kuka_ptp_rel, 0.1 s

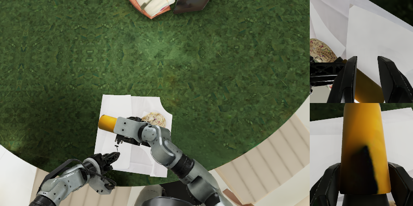R joints -66 20 35 25 -10 53 43, 241 207 26, 8 73 -68, 99 -11 -1, 50. L joints 84 84 56 -33 55 -23 1, 152 225 28, 46 -36 -81, -27 81 -52, 25. Camera 181 13 849, 19 13 -97, 18 -98 -10

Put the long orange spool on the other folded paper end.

R: PTP_REL {A1 -0.13, A2 0.07, A3 0.01, A4 0.10, A5 -0.03, A6 0.21, A7 0.00}
R: GRIP(68.1)
L: GRIP(25.8)
